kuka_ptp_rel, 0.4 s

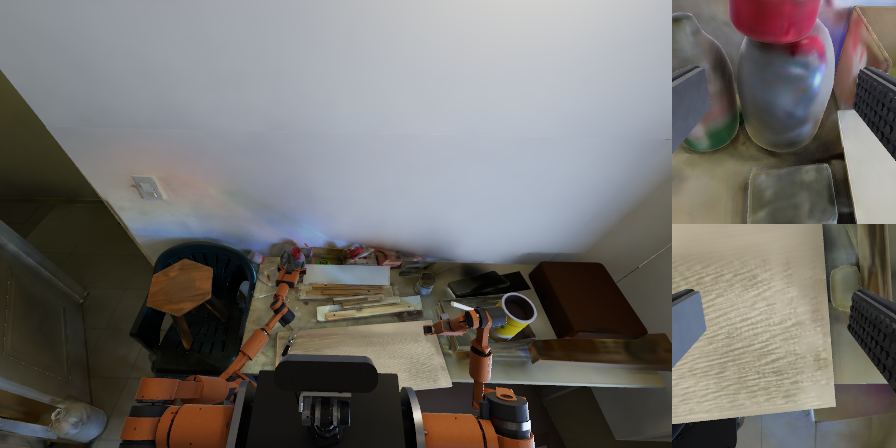R joints 121 -66 -84 -117 30 133 9, 372 -399 183, 25 1 -97, 1 -100 -1, 72. L joints -102 -100 118 -71 48 31 -50, 736 196 92, 90 -9 -44, -10 -100 -1, 71. Camera -80 -14 1319, 66 1 -75, 3 -100 1

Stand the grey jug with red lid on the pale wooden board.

L: PTP_REL {A1 -0.54, A2 -0.03, A3 -0.17, A4 1.02, A5 0.40, A6 -0.43, A7 -0.60}
L: GRIP(72.1)
